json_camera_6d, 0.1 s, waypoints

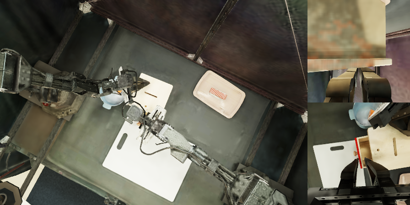R -37 77 853, -36 -9 93, 53 -84 13, 20. L -27 -81 872, 91 -15 39, -21 -97 11, 0. Camera 982, 0 -10 -100
{"right": {"position": [-0.037, 0.077, 0.853], "rotation": [-0.768, -0.535, -0.352, 0.528, -0.840, 0.125], "gripper": 0.020}, "left": {"position": [-0.027, -0.081, 0.872], "rotation": [-0.365, 0.177, 0.914, -0.205, -0.973, 0.107], "gripper": 0.000}}

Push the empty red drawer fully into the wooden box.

{"right": {"position": [-0.052, 0.101, 0.851], "rotation": [-0.716, -0.584, -0.382, 0.598, -0.796, 0.097], "gripper": 0.015}, "left": {"position": [-0.033, -0.079, 0.883], "rotation": [-0.403, 0.175, 0.898, -0.197, -0.975, 0.101], "gripper": 0.000}}
